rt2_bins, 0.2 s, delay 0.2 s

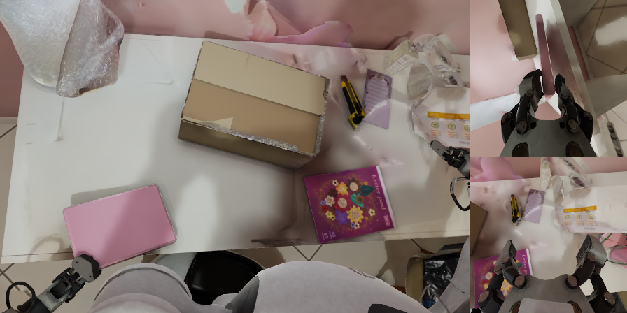R 554 -350 192, 78 21 -59, 27 -96 2, 120. L 19 384 70, 82 -42 -38, -34 17 -92, 23. Camera 74 247 927, 32 -10 -94, 29 -94 20

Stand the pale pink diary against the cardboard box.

0 128 128 128 128 128 128 0 160 116 158 100 127 97 255
